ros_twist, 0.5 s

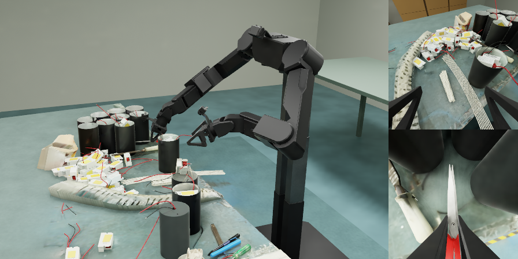R 463 -366 43, 45 -12 -89, -23 -97 2, 15. L 405 71 201, 78 -45 -44, -50 -87 0, 98. Camera 965 1698 866, -31 -89 -34, -94 33 0

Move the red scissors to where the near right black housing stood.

right_twist: {linear: {x: 0.003, y: -0.004, z: -0.032}, angular: {x: 0.00, y: 0.00, z: 0.00}}
right_gripper: {position: 0.000}
left_twist: {linear: {x: 0.000, y: 0.000, z: 0.000}, angular: {x: 0.00, y: 0.00, z: 0.00}}
left_gripper: {position: 0.100}
